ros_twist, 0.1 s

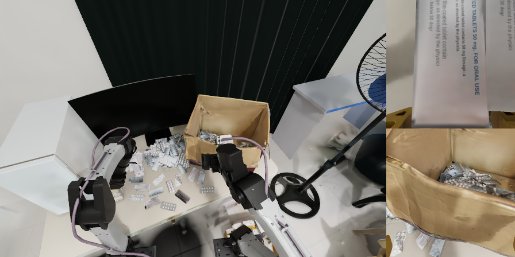R 270 -168 324, 86 4 -52, 3 -100 -3, 94. L 286 311 156, -17 54 -82, 95 31 0, 53. Camera -94 -46 875, 68 -4 -73, -9 -100 -2

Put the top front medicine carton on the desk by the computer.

right_twist: {linear: {x: 0.000, y: 0.000, z: 0.000}, angular: {x: 0.00, y: 0.00, z: 0.00}}
right_gripper: {position: 0.094}
left_twist: {linear: {x: -0.002, y: 0.005, z: 0.003}, angular: {x: 0.00, y: 0.00, z: 0.00}}
left_gripper: {position: 0.053}
